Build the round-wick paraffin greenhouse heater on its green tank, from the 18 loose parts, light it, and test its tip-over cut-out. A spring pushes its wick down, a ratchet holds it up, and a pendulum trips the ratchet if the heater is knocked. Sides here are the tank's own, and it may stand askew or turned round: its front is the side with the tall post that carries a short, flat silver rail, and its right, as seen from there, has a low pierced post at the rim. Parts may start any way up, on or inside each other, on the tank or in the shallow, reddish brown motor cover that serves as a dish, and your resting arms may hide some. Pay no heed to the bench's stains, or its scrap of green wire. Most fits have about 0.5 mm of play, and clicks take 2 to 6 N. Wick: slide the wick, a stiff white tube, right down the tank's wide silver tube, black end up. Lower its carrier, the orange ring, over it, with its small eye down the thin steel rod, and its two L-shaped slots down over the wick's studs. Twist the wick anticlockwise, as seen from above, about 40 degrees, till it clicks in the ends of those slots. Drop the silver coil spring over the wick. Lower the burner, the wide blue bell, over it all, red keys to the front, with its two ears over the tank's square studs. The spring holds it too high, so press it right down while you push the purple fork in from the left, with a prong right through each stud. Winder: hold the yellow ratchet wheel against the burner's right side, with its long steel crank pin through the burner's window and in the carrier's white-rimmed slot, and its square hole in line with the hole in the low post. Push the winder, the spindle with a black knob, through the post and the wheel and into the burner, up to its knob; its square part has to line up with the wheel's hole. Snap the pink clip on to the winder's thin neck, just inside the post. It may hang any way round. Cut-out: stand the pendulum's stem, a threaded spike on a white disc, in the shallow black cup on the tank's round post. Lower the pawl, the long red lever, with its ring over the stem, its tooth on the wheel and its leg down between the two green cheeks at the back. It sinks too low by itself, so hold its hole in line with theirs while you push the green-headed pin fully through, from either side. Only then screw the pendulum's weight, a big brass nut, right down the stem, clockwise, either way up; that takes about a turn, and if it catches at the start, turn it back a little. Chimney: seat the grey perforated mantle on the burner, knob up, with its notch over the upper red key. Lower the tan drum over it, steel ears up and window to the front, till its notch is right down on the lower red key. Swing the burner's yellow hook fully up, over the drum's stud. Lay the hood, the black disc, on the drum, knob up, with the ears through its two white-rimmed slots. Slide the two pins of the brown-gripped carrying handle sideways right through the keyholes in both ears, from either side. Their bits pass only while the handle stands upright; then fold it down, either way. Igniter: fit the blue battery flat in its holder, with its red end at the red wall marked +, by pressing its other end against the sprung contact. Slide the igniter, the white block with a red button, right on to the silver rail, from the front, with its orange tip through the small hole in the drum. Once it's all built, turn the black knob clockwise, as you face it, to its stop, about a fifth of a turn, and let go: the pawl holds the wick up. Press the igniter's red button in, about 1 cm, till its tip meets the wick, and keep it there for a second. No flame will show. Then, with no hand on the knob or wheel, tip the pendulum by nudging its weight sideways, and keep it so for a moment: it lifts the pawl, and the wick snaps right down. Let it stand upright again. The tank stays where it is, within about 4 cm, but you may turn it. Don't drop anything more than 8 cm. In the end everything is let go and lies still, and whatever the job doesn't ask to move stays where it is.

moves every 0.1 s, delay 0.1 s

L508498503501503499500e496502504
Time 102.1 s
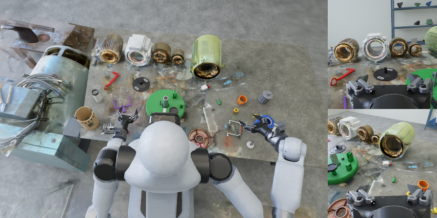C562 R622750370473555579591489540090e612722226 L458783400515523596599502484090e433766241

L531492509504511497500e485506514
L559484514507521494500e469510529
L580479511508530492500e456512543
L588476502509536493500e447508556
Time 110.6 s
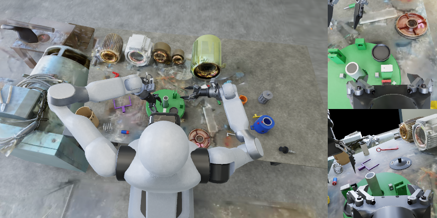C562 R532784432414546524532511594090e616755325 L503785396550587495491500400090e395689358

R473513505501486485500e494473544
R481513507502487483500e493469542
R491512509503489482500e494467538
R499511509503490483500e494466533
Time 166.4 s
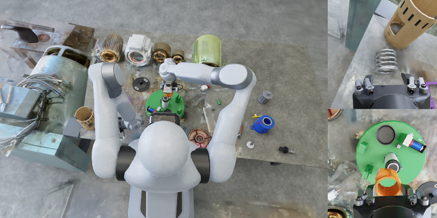C562 R510773423499598522400500496058e580657364 L425809382445580525485462591064e446664374

R497498496
hold
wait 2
R499513500e502513507
R499537501e509539519
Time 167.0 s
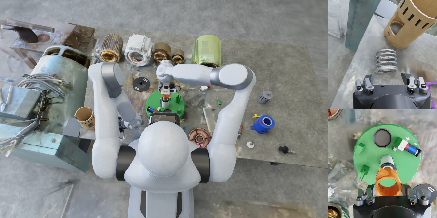C562 R508772421499597524400500493058e580657364 L425809382445580525485462591064e446664374

R500545497e511548521
R499526495e505527511
R497505498
R498499501
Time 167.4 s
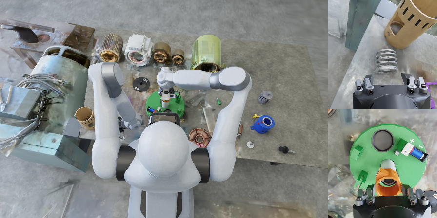C562 R508784420499597523400500493058e583669369 L425809382445580525485462591064e446664374

hold
hold
R498501501
R498503501
R498505501
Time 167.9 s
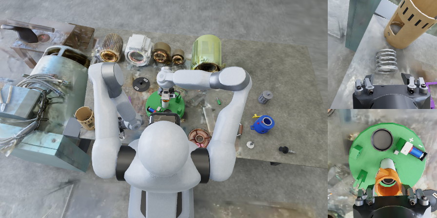C562 R508784421499597523400500493058e583669369 L425809382445580525485462591064e446664374

R499503500
Re502506502
Re502506501
hold
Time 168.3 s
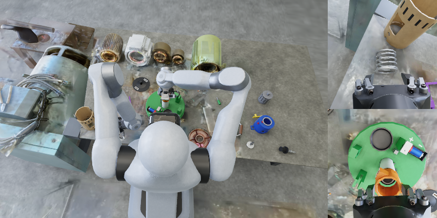C562 R507785421499597523400500493058e583670370 L425809382445580525485462591064e446664374

hold
R500503499
R500505500
R500505500
